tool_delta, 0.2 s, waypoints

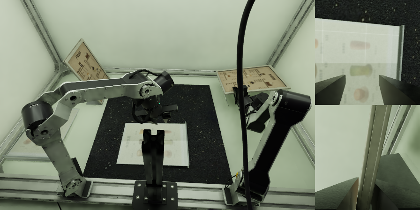R 391 566 615, -15 8 99, 28 96 -3, 11. L 14 540 393, 27 95 14, 96 -27 -2, 36. Camera 684, 0 74 67, 100 0 0

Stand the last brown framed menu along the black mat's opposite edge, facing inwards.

R525527493499502474489 L464558519502488503499
